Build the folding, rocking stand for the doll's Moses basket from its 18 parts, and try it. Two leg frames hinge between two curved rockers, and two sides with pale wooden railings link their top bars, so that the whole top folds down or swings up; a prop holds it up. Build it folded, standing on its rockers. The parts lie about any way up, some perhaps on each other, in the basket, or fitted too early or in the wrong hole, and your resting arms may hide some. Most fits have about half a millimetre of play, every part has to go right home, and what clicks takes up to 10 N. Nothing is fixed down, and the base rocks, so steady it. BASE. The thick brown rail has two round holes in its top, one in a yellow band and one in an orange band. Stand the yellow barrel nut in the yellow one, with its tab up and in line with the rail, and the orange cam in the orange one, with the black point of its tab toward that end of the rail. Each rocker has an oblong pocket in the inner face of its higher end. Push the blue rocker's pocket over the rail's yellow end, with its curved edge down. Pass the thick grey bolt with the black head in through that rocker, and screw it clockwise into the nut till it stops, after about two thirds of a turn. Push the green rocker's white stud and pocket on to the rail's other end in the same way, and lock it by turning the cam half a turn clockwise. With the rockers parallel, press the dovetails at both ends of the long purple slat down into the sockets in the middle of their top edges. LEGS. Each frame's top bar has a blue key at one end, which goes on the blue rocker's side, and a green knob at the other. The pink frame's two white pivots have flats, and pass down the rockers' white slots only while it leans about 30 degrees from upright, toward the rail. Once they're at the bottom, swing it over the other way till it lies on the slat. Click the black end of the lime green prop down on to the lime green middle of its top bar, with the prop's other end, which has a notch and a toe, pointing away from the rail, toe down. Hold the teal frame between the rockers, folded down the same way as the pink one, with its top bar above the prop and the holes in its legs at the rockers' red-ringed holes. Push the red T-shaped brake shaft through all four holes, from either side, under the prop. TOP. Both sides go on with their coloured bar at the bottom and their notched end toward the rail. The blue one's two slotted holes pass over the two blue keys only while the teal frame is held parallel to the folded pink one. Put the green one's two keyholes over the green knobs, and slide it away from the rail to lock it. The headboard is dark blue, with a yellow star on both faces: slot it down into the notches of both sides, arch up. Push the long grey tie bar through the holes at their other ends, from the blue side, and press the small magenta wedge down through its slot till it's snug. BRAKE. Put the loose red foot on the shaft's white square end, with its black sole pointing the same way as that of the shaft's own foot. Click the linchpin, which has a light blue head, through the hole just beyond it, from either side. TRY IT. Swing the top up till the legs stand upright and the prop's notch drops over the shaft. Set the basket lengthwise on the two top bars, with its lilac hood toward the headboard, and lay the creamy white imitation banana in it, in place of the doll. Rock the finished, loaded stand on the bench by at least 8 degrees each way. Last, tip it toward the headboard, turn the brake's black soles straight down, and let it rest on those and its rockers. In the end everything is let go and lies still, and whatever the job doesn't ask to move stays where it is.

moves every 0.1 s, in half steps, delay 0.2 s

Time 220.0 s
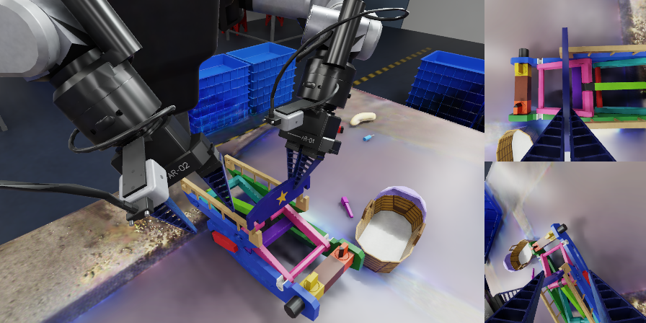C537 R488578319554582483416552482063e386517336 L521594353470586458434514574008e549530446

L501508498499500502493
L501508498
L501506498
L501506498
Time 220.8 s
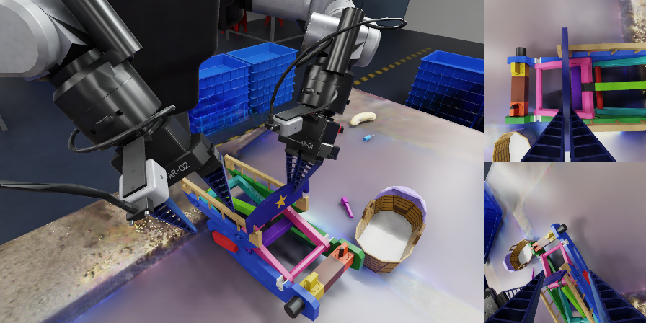C537 R488578319554582483416552482063e386517336 L521597353470585458434514574008e549532446

L501508498
L503506500
L501506498
L501508498
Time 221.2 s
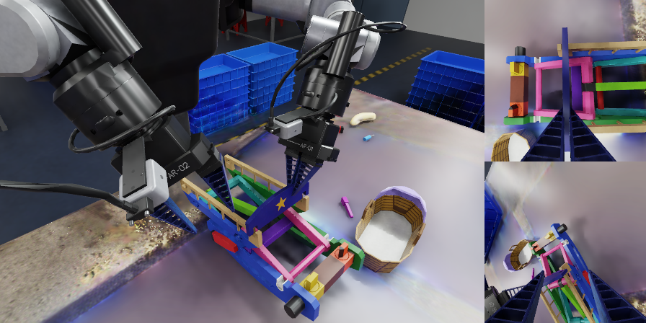C537 R488578319554582483416552482063e386517336 L521598353470585457434514574008e549532446

L501510498
L503510500
L503508500
L501508498
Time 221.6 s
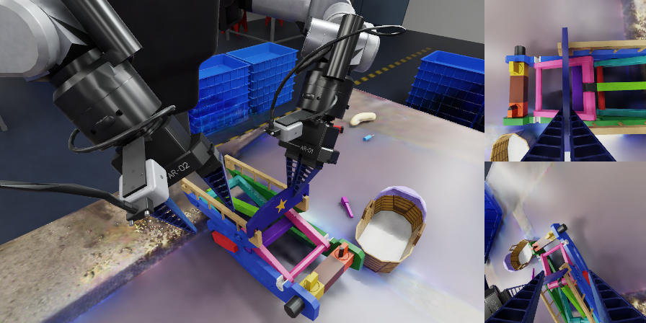C537 R488578319555582483416552482063e386517336 L521599353470585457434514574008e549533446

L501506498
L501508498
L501508498
L501506498
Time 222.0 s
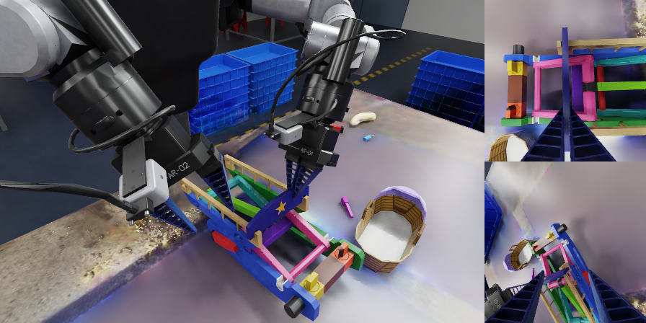C537 R488578319555582483416552482063e386517336 L521600353470585457434514574008e548534446

L503506500
L503508500
L500510500
L500510500
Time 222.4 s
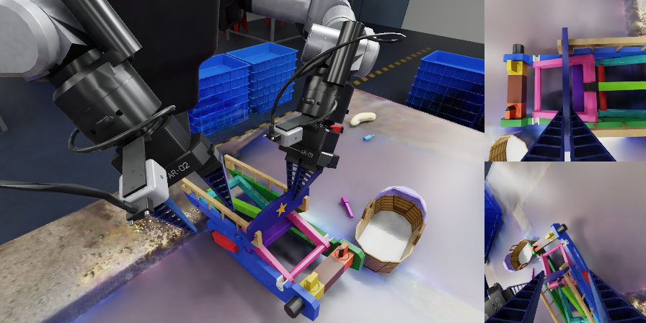C537 R488578319555582483416552482063e386517336 L522601352470585457434514574008e548534446

L500508500
L501508498
L501508498
L500508500
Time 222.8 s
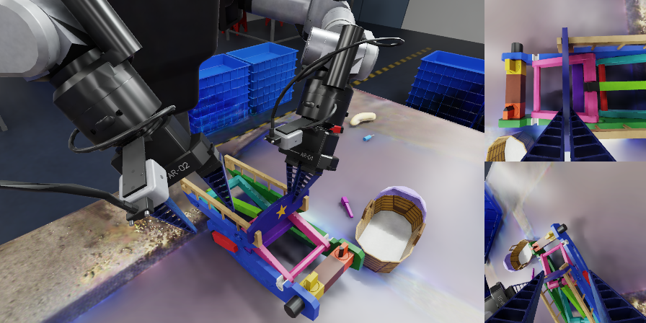C537 R488578319555582483416552482063e386517336 L522602352470585457434514574008e548535446

L500508500
L500506500
L500504500
hold
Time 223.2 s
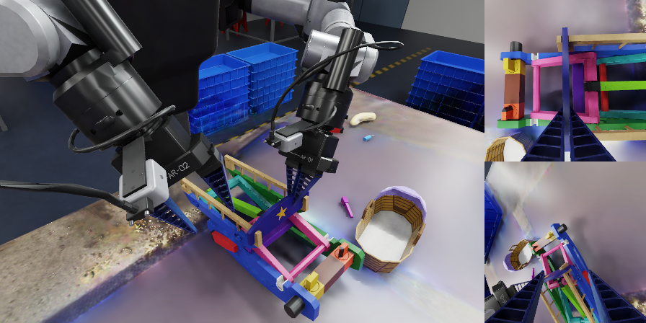C537 R488578319555582483416552482063e386517336 L522604352470585457434514574008e548535446

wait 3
L502502501500500500516
L500502500500500500516
L500500500500500500513
hold
L501496498
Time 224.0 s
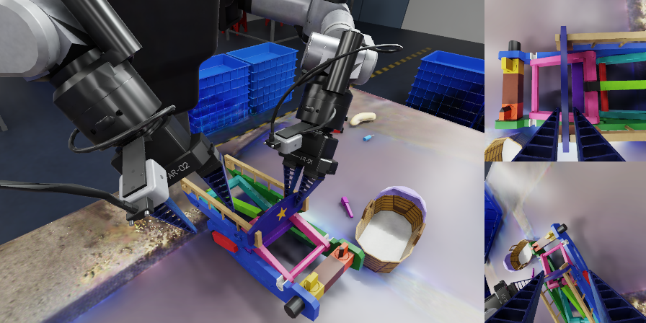C537 R488578319555582483416552482063e386517336 L522604352470585458434514574022e548536446

hold
hold
R488502483501500493483 L506486505
R479502465504498485483 L510476510
R450538444498502483490 L512462517
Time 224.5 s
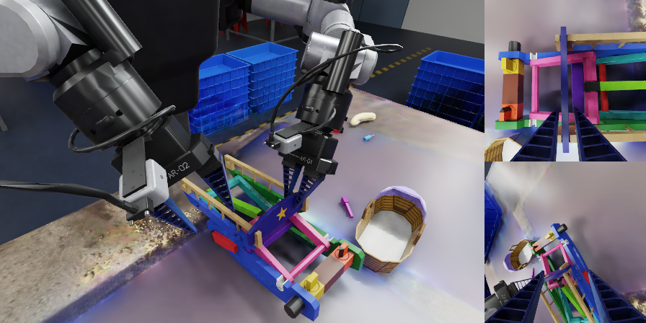C537 R488578318556581483417553481060e384517337 L522604353470585457434514574023e548535446

R432570435494506482500 L512456520
R409590445490508490500 L510462516
R405584449488508493500 L506472512
R399580457484506497500 L502486507
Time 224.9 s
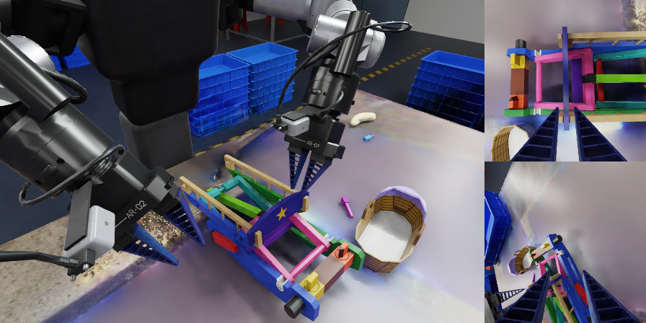C537 R479585308565573480424562480047e373518341 L525597356470585457434514574023e550532450

R393576460483508499500 L502494501
R387570468482508501500
R382566475482508503500
R378560479479506507500
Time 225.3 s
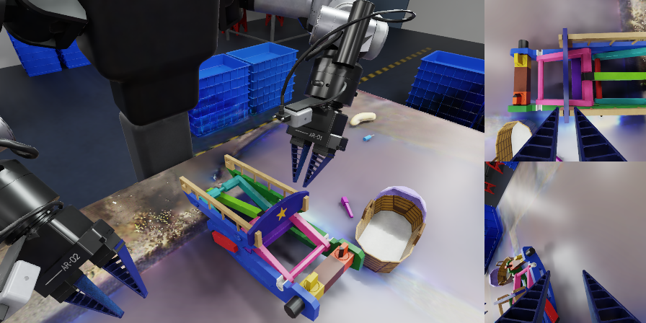C537 R459599298567567468426562475047e363516347 L525595357470585457434514574023e551531451

R376556482478506508500
R372550490477506512500
R368546492477504515500
R370540499477504515500
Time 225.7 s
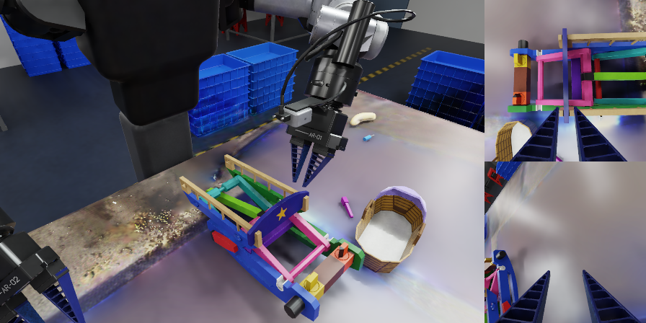C537 R435610293563563454423555468047e357513351 L525594357470585457434514574023e551531451

R368536499476502517500
R365532505475502518500
R363526508474500520500
R364524516477500522500
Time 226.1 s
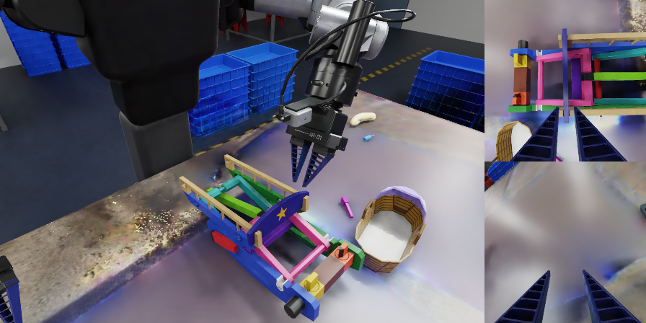C537 R410616292556559442417540460047e354511354 L525594357470585457434514574023e551531451

R364520519476498524500
R366520523474496526500
R367522529475494528500
R402530524482494522500
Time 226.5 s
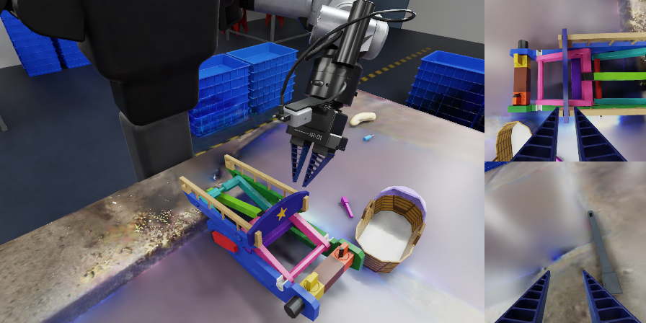C537 R383620294549555432414518453047e352513356 L525594357470585457434514574023e551531451

R435540520489496514500e477546522
R471524510494498508500e483530517
R486506502
R497498497
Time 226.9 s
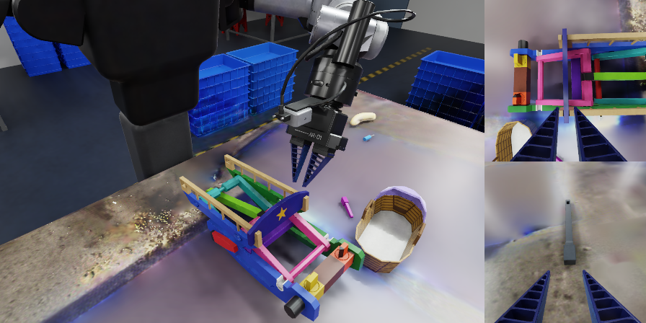C537 R366626299544553427414500449047e348520359 L525594357470585457434514574023e551531451

hold
hold
R513520474
R527538450
R534532448
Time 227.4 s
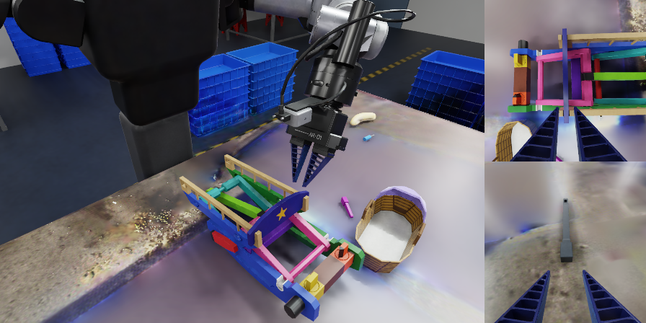C537 R366627298543553427414500449047e348521360 L525594357470585457434514574023e551531451

R521520461
R512512479
R508506486
R504504495498500499460
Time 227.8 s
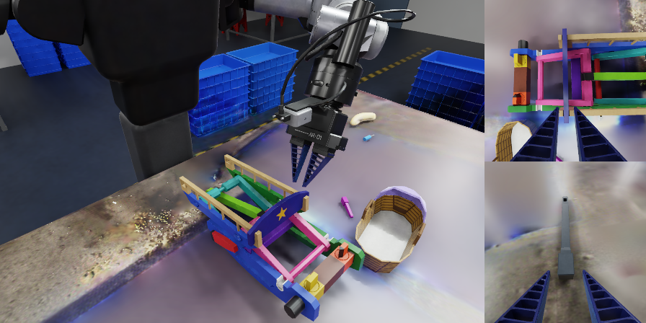C537 R371632289543553427414499449047e349528359 L525594357470585457434514574023e551531451

R503502497500500497460
R500500500501500498467
R500500500500500500480
R500500500500500500479
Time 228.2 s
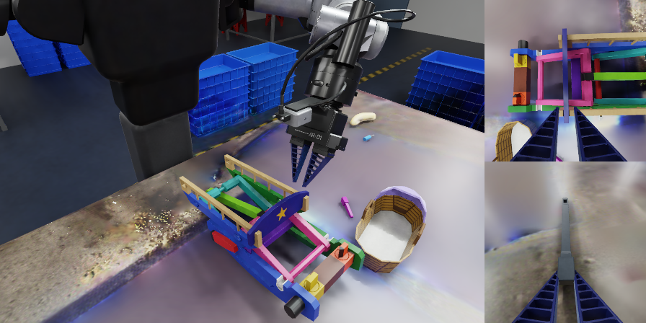C537 R371633288544552427414500449022e349529359 L525594357470585457434514574023e551531451

R502502501500500500479
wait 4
R500478500 L493490515507494516506
R499456502 L486480527515490533506
R518462519497482500490 L489488540519482546500
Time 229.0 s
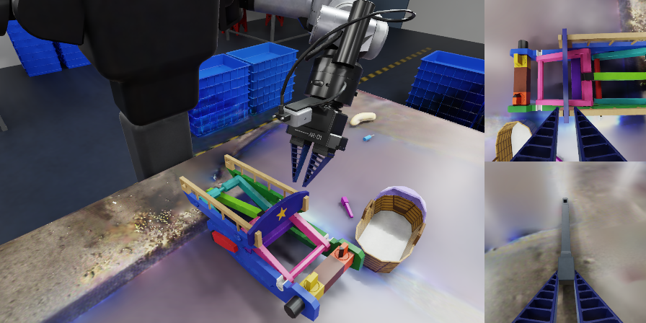C537 R371632288544552427414500449022e349529359 L524594358468585458434511574024e551531451

R540480543497464500490 L485500547523478554500
R554488564496448502490 L486512553528478558500
R562482570493438502490 L484514549528478558500
R565480573494434501490 L481522549528476558500
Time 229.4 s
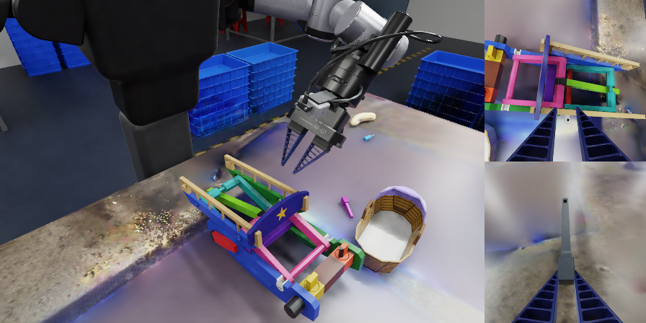C537 R380626297560551438429499430022e349524358 L519591367441573466428471563028e551536454

R566480571494434501490 L480524551528476558500
R566480571492434501490 L479528552528478558500e483570525
R566478571493434499490 L479530552528478558500e478574524
R566478571493434499490 L478534549528478561500
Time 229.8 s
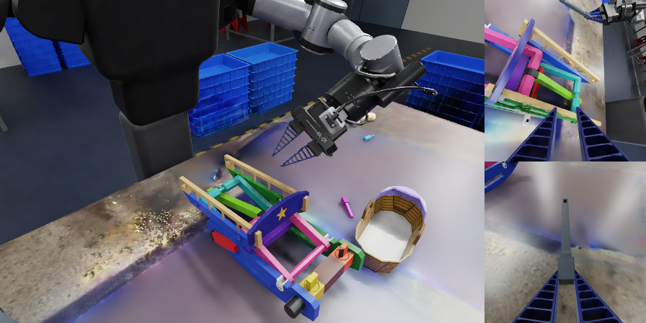C537 R393623311581549468465496406022e350524357 L515594376422553467438437546028e550544457

R569478568492436501490 L480538551528478561500
R570478569493436499490 L478546549529476559500
R572478573493434499490 L480554551529476559500
R573478572494434498490 L486550537520484542500
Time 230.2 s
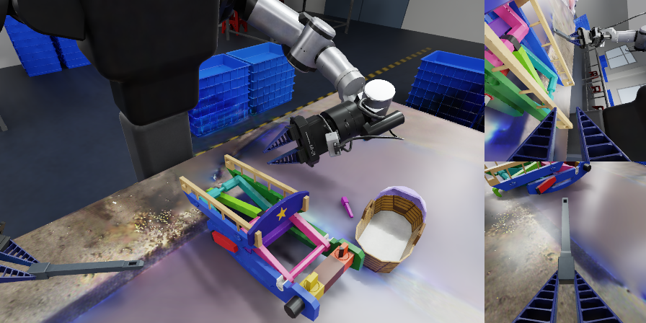C537 R407619328587549508513492401022e353523354 L510600386410522462467409524028e544558461

R576476571494434498490 L494544523512490523500
R563480556494448498490 L499522507505496509500
R549482542495462496490e513510490 L500512503
R522492520498480499490e504510498
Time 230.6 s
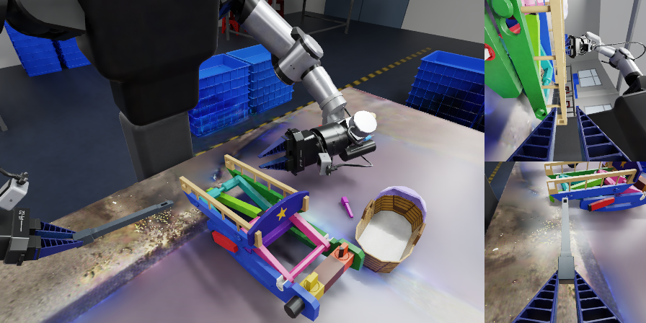C537 R422615344573550547560488421022e358523350 L508609393411504455491401510028e538567461

R510494503
hold
hold
hold
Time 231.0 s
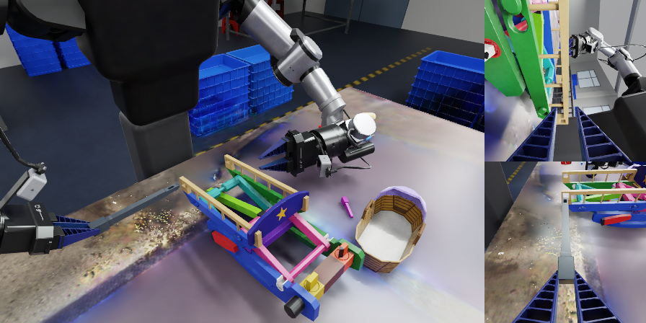C537 R425614347569550553566487426022e359524349 L508609393411504455491401510028e537568460

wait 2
L476500488
L455502477499498502500
L451500481
L461498484
L476498488
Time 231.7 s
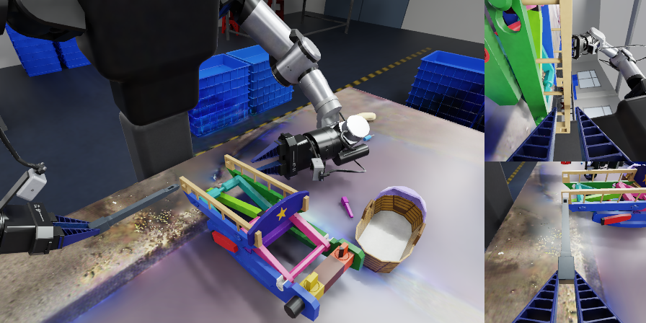C537 R425614347569550553566487426022e359524349 L502610390411504454491401510028e536569462

L487500494
L494500498502500501472
L497500500502500501472
L499500502500500500484
